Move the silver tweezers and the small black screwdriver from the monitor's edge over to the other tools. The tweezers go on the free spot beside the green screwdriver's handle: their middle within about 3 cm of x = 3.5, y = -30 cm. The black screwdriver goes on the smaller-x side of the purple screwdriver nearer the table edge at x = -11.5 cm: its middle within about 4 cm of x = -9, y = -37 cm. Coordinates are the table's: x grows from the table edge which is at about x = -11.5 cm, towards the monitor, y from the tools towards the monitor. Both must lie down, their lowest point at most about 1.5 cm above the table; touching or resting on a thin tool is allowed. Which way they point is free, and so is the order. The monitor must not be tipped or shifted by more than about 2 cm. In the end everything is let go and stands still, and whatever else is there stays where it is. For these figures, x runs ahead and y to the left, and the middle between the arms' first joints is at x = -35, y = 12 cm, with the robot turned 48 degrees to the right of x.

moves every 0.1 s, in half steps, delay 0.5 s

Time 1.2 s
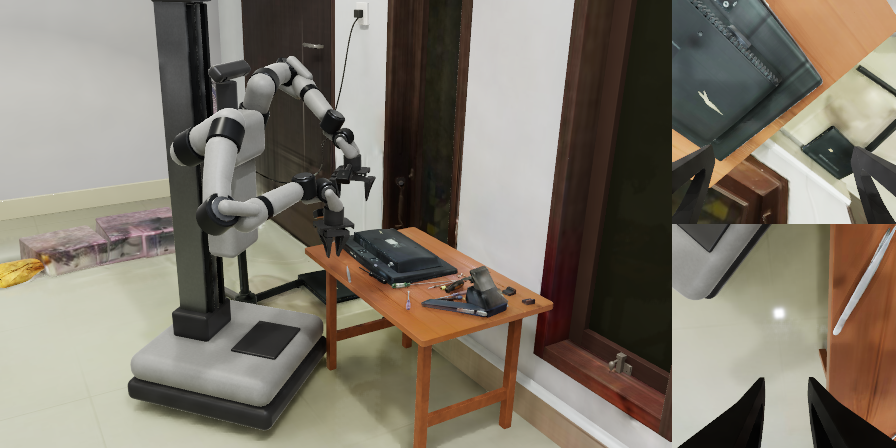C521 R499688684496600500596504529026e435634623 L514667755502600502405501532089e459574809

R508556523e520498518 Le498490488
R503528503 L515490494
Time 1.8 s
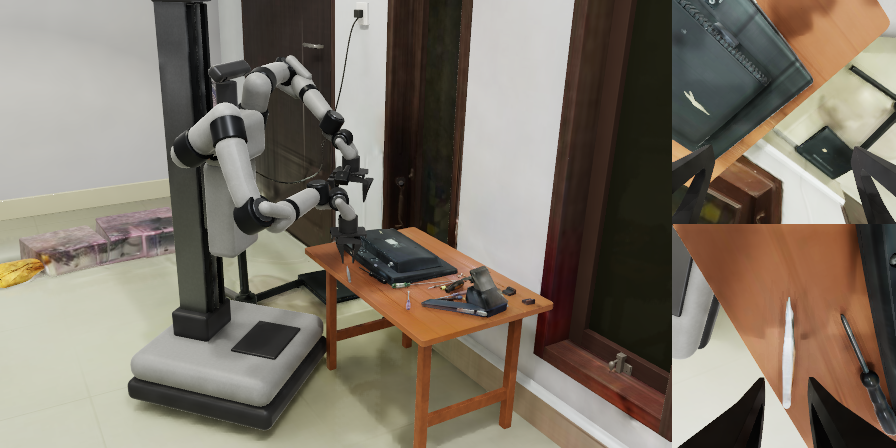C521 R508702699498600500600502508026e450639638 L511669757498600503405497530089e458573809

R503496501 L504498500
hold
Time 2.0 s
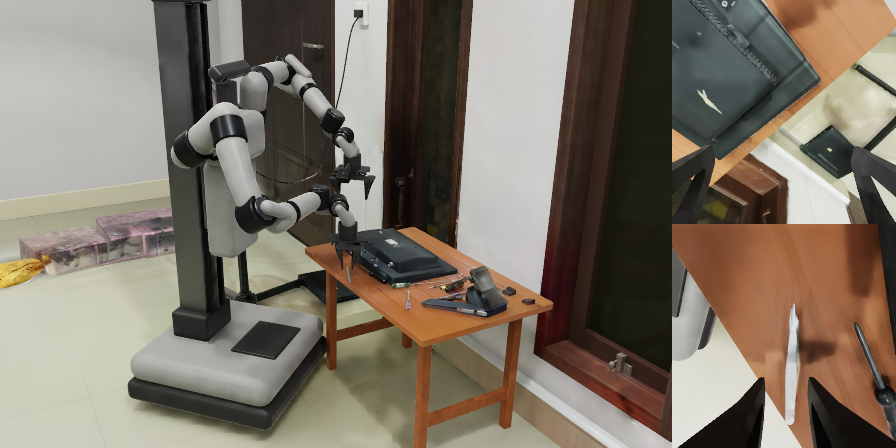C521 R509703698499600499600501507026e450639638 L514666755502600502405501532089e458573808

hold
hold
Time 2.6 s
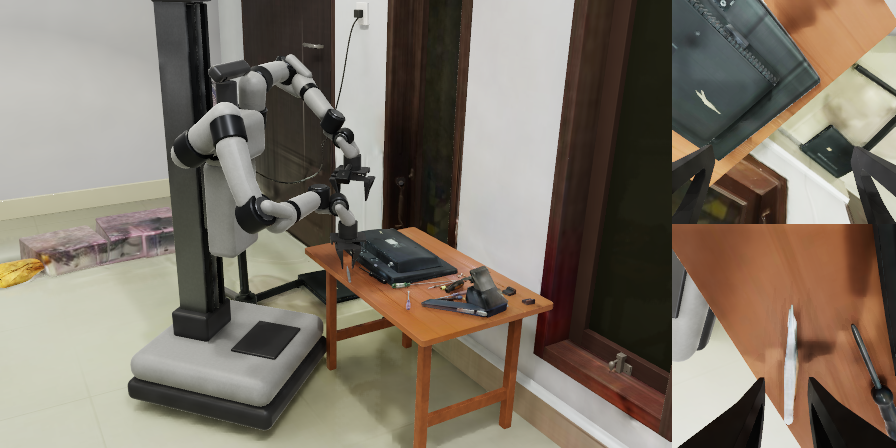C521 R509703698499600499600501507026e450639638 L514667755501600503405500532089e458573808

R504516500
R505520502502504499500
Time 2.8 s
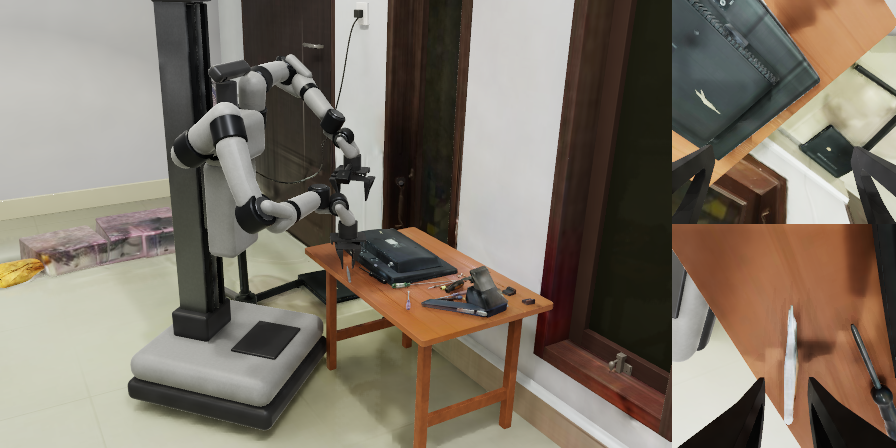C521 R509703698499600499600501507026e450639638 L514667755501600503405500532089e458573808

R500522500e509488501
R498520501e513480500
R500514496
R502510499
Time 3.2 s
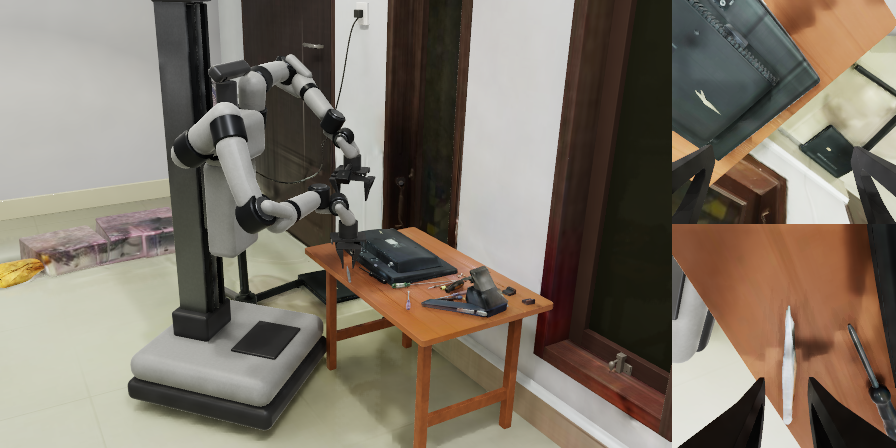C521 R510703699500600499600500505026e450640638 L514667755501600503405500531089e458573808

R494512502
R494510502499498503480
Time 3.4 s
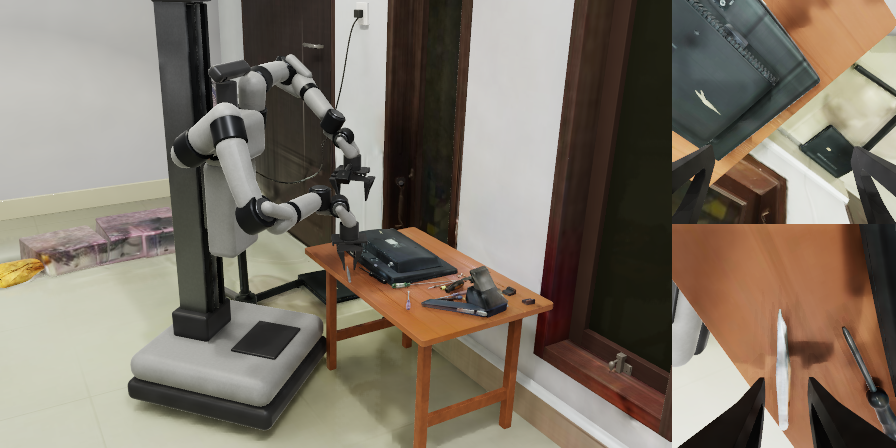C521 R510706699500600501600500504026e451639639 L514667755501600503405500531089e458573808

R494508502499498503480e505494502
R492508501499498503491e504492500
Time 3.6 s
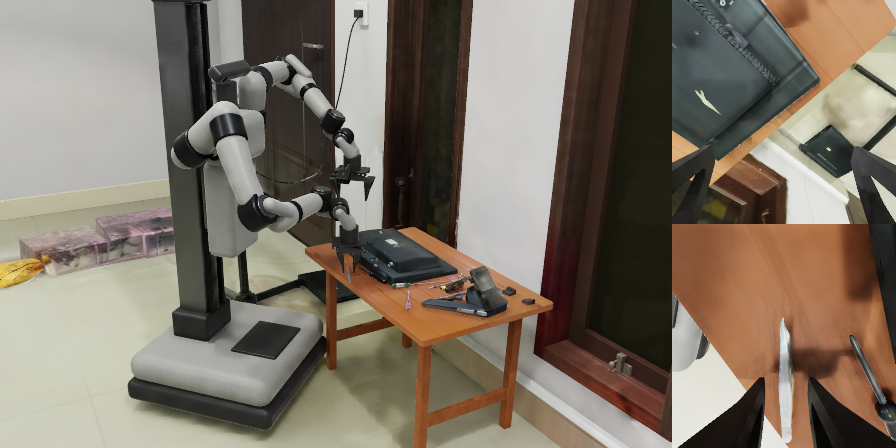C521 R511706699501600501600499503026e452638639 L514667755501600503405500531089e458573808

R492508501
R494508500
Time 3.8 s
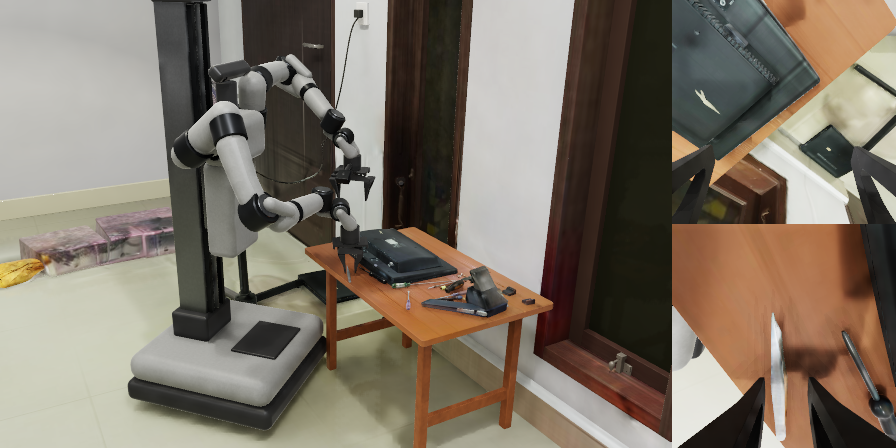C521 R511706698501600500600499503026e452638639 L514667756501600503405500531089e458573808

R496506500
R495494498
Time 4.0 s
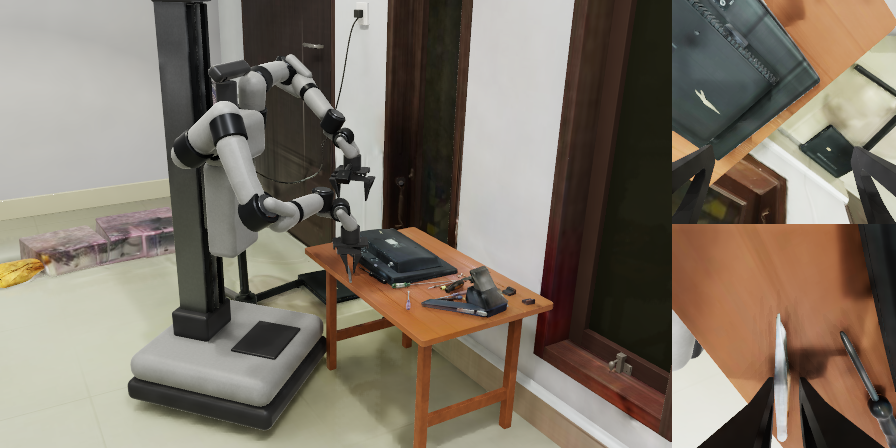C521 R511707699501600500600499503008e452637639 L514667756501600503405500531089e458573808

R495480498
R494458500
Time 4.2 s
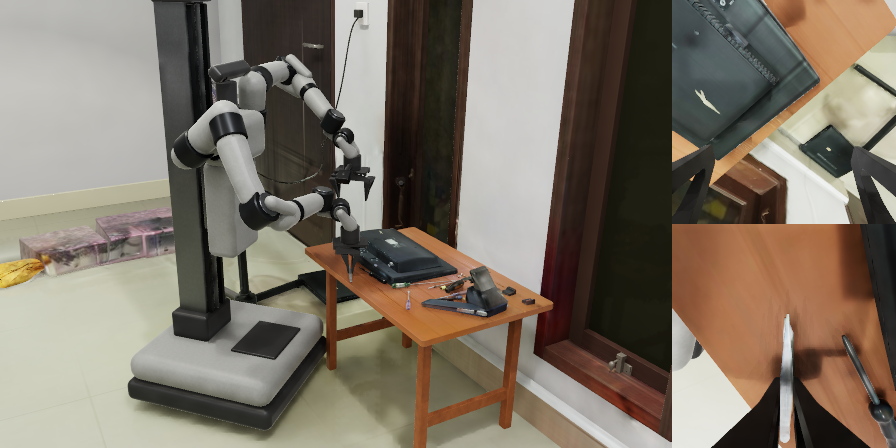C521 R511707699501600500600499504008e453637639 L514667756501600503405500531089e458573808

R500440500
R500460500e514460491
R499488496e509476495
R499502496
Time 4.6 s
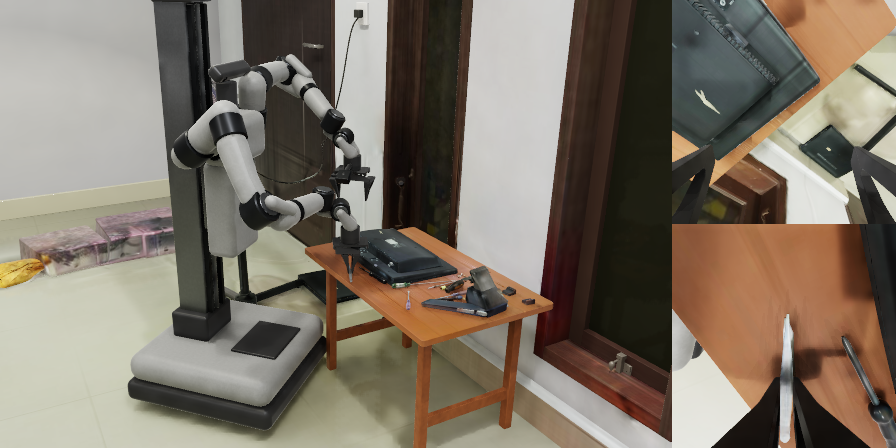C521 R510706699500600500600500504008e453636639 L514667756501600503405500531089e458573808

R499502496
R499502496
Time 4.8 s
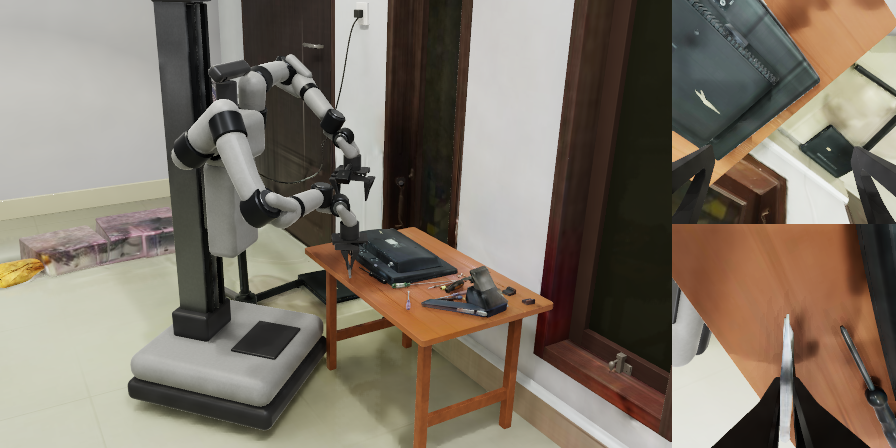C521 R511700699500600500600500504008e454633638 L514667756501600503405500531089e458573808

hold
hold
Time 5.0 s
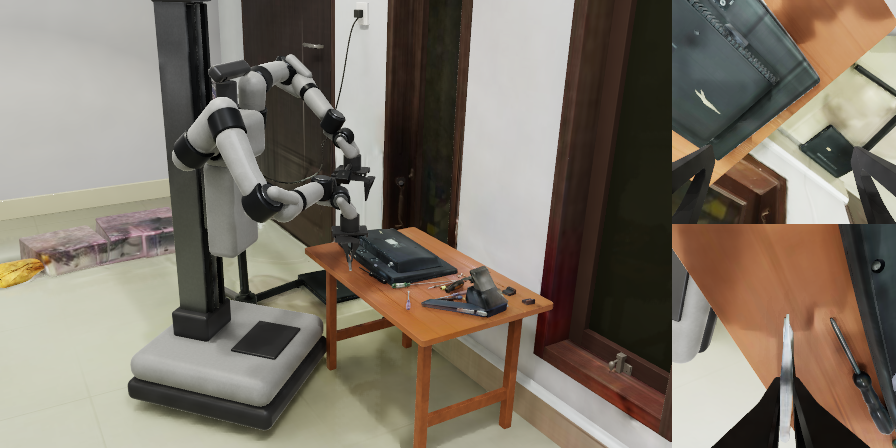C521 R510698700500600500600500505008e455631637 L514667756501600503405500531089e458573808

hold
hold
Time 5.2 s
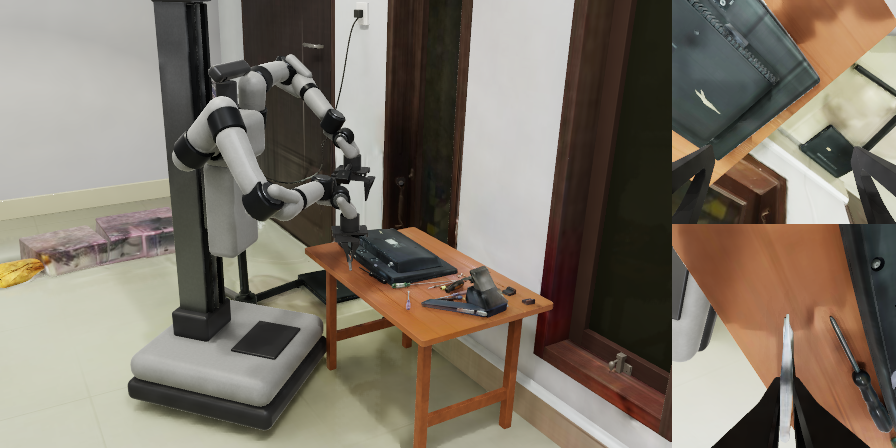C521 R510698699500600500600500505008e455630637 L514667756501600503405500531089e458573808

hold
R512490491
R524478485
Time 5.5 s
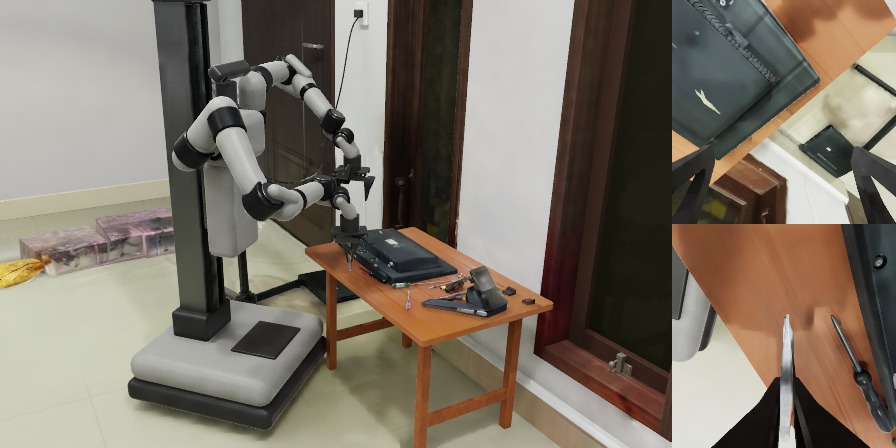C521 R510698699500600500600500505008e455630637 L514667756501600503405500531089e458573808

R556460462499508496500
R581446449499516492500
R599452434497528486500e522462502
R604464430496536484500e528470511
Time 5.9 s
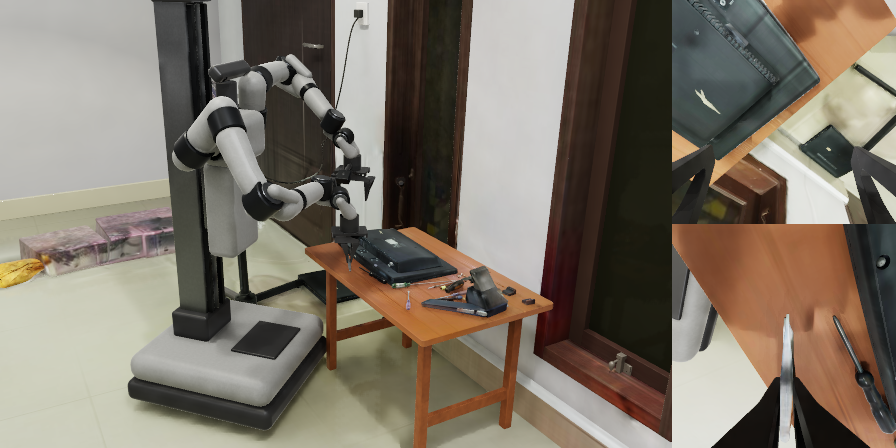C521 R510698698499600500600501505008e455630637 L514667756501600503405500531089e458573808

R616476427496540482500
R621482434497540480500
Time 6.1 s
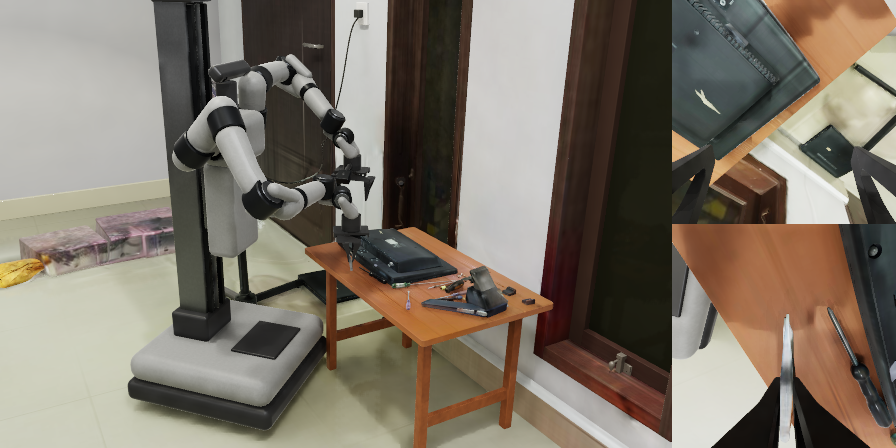C521 R514695696500600500600500503008e456628636 L514667756501600503405500531089e458573808

R613512437498532484500
R606536442500524487500
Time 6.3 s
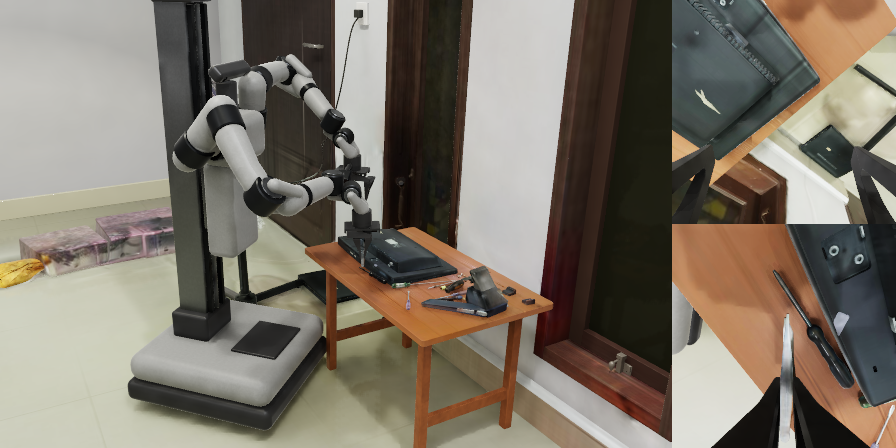C521 R524691689504600499600496493008e458625636 L514667756501600503405500531089e458573808

R574568462500510496500
R545584483
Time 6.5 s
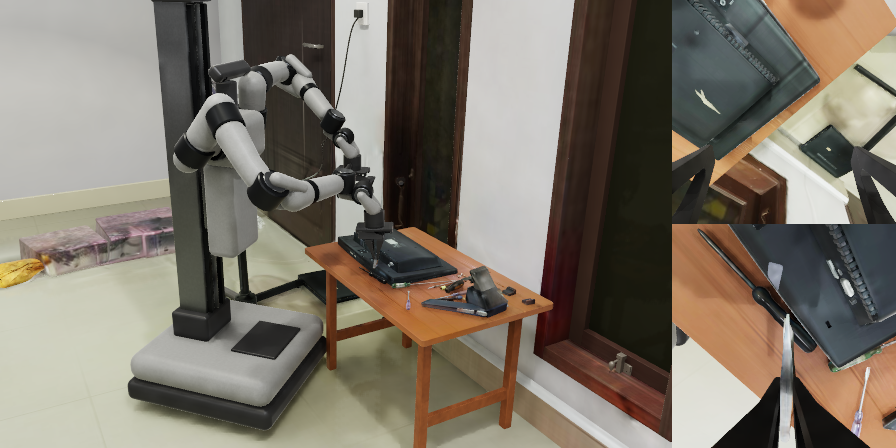C521 R535688681509600496597490479008e460624638 L514667756501600503405500531089e458573808

R520570503
R510548509
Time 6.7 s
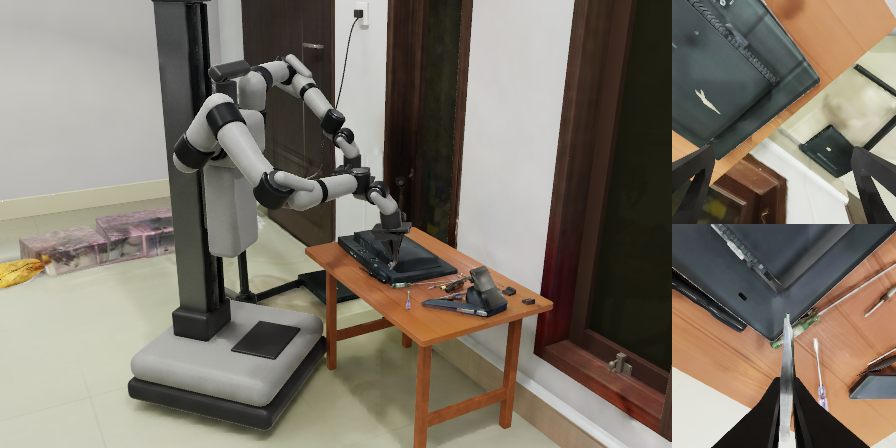C521 R551689671516598492592482464008e464626644 L514667756501600503405500531089e458573808

R509524507
R508512505
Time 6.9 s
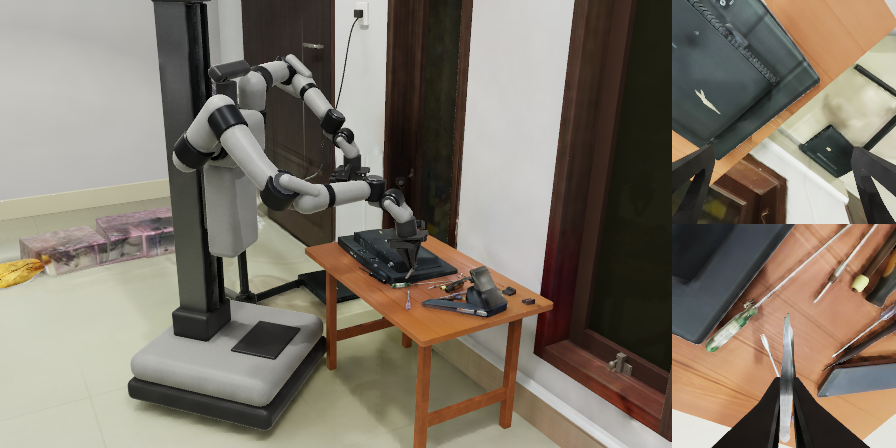C521 R557696666517598491590481461008e467629649 L514667756501600503405500531089e458573808

R507502502501500497518
R505498502501500497518
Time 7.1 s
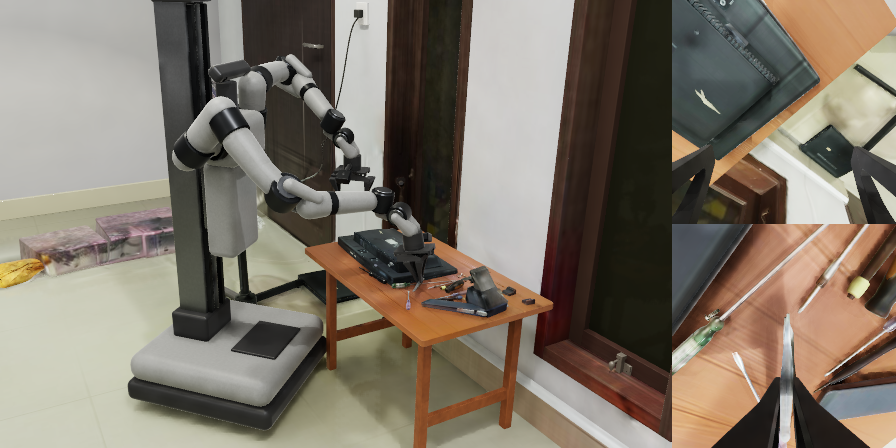C521 R558703665516598492590482461008e468631652 L514667756501600503405500531089e458573808

R503498501500500500512
hold
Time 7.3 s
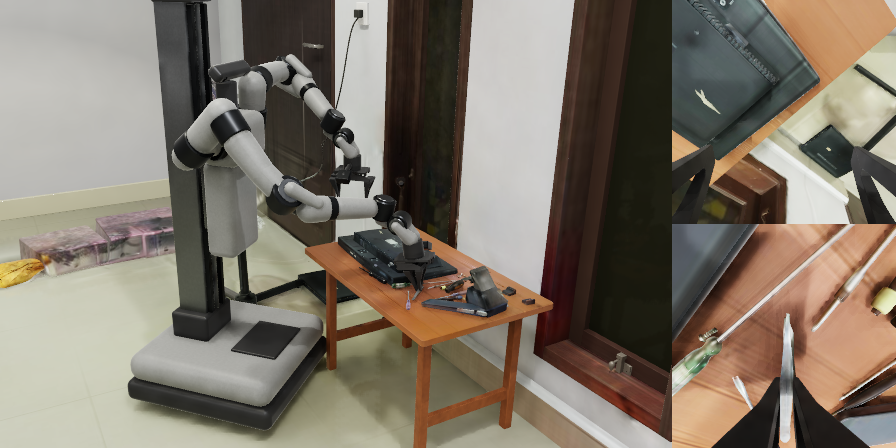C521 R558706666516598492591482461008e468632653 L514667756501600503405500531089e458573808

R503496503
R504496500
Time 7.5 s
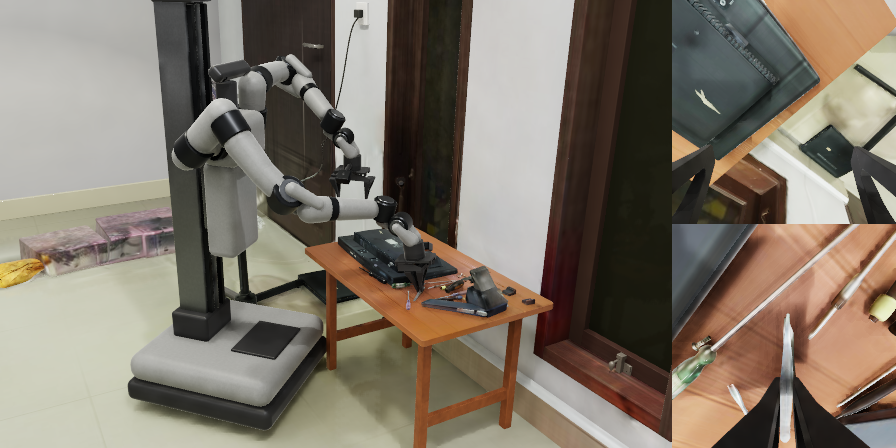C521 R559706666517598492590481461018e468632654 L514667756501600503405500531089e458573808

R503496501
hold
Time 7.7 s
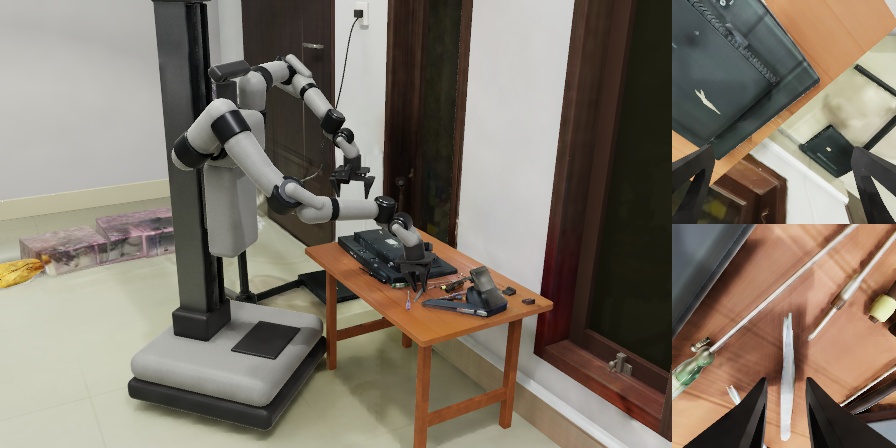C521 R559706666517598492590481461024e468632654 L514667756501600503405500531089e458573808

hold
hold
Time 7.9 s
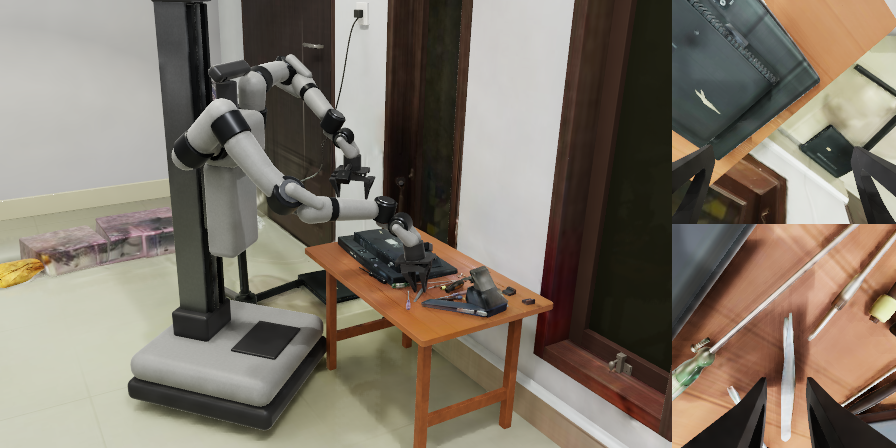C521 R559706666517598492590481461024e468632654 L514667756501600503405500531089e458573808

R500488500
R500474500
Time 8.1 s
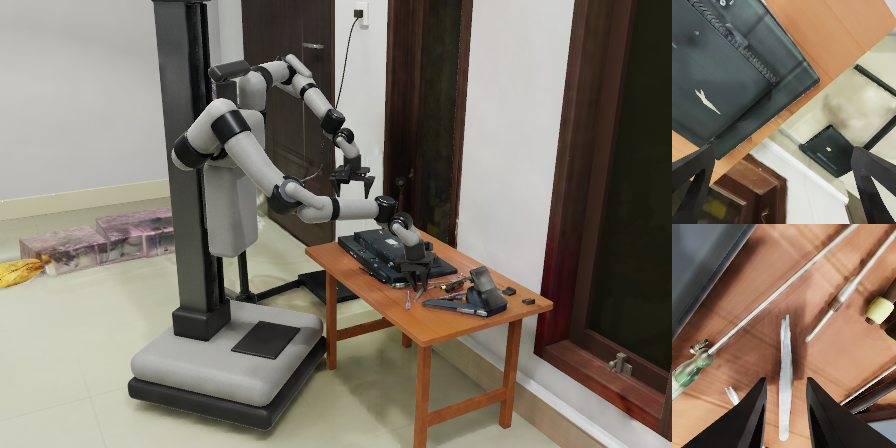C521 R560706666517598492590481461024e469632654 L514667756501600503405500531089e458573808

R495450504499500498487
R490432508499498498487
R472436523501486497493
R455448527499476498500
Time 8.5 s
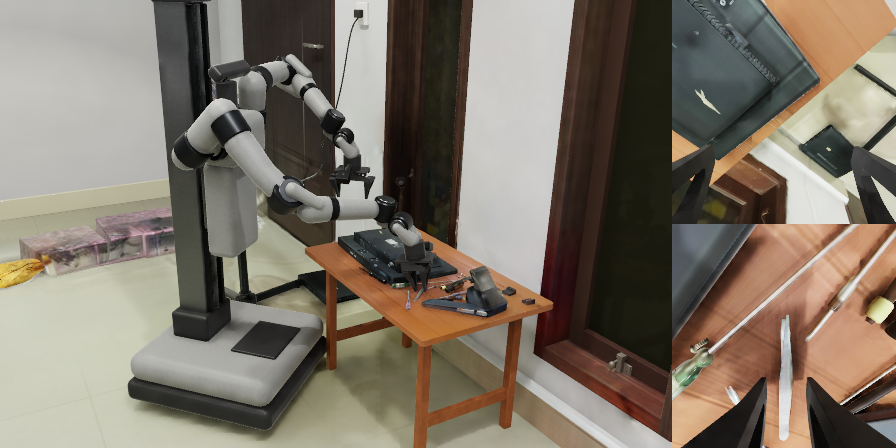C521 R559705667517598493590482461024e468632654 L514667756501600503405500531089e458573808

R438474534499462498500
R432490536499452498500
